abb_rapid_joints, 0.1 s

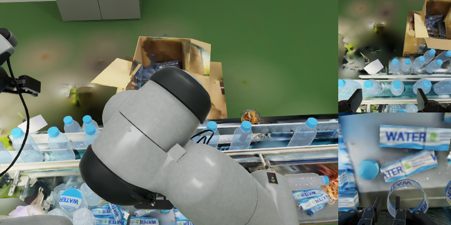R joints 80 36 -44 -155 -64 200 -70, 260 -24 28, 13 -1 -99, 6 100 0, 28. L joints 3 -64 6 -160 4 124 6, 347 303 490, 47 2 -88, 0 -100 -2, 90. Camera -127 -49 1002, 61 -3 -79, -5 -100 0
T_ROB_R: MoveAbsJ [79.7,36.1,-44.0,-155.5,-64.3,200.2,-69.6], vmax, fine, tool0;
T_ROB_R: g_MoveTo 27.8;
T_ROB_L: MoveAbsJ [3.4,-64.1,6.0,-160.1,3.9,123.7,6.1], vmax, fine, tool0;
T_ROB_L: g_MoveTo 89.6;

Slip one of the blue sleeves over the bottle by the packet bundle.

T_ROB_R: MoveAbsJ [78.2,36.6,-42.7,-155.1,-64.1,200.0,-70.1], vmax, fine, tool0;
T_ROB_R: g_MoveTo 9.3;
